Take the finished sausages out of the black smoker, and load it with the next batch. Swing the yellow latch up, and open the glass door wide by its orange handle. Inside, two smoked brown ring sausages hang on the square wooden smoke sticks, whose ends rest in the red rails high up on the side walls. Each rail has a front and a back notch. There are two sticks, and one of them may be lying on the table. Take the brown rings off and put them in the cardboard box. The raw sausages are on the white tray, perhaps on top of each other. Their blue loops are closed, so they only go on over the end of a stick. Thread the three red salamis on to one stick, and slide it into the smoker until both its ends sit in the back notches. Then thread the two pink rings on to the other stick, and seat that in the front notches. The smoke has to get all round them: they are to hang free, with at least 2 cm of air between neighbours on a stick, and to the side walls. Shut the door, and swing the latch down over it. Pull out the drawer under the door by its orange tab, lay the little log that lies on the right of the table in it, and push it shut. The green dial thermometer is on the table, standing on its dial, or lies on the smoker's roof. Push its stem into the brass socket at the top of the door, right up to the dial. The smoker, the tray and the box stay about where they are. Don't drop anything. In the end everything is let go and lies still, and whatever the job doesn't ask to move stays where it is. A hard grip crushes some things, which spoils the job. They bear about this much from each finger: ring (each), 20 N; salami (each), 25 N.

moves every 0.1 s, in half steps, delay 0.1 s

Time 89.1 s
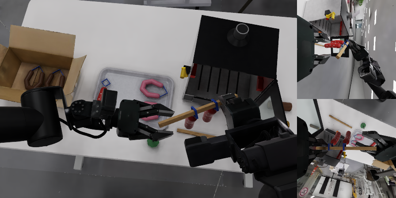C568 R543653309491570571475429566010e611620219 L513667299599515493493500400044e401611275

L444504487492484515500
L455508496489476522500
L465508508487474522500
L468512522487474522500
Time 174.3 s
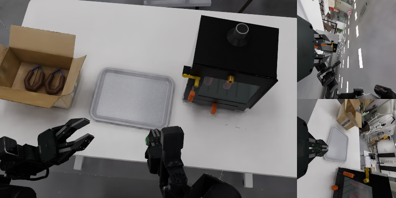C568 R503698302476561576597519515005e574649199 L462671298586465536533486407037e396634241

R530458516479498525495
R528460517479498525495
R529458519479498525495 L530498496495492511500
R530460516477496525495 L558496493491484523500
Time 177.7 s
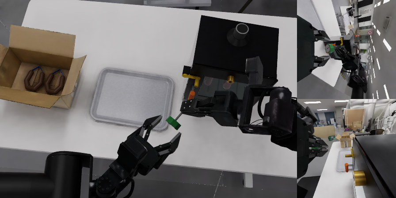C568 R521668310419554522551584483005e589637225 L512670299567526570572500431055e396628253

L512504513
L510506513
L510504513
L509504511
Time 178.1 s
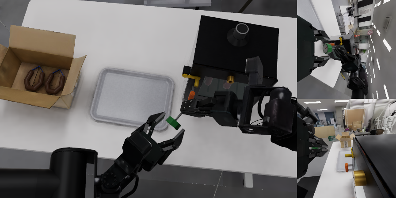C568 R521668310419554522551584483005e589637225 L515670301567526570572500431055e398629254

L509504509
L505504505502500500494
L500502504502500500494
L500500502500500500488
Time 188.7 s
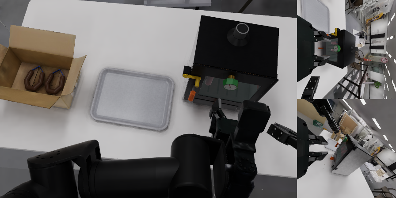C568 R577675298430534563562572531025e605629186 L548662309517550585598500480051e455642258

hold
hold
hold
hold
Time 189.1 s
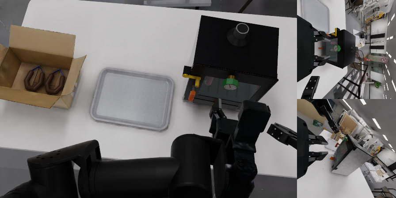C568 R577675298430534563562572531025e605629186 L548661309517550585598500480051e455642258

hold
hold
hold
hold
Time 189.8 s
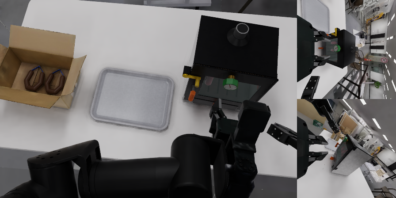C568 R577675298430534563562572531025e605629186 L548661309517550585598500480051e455642258

done
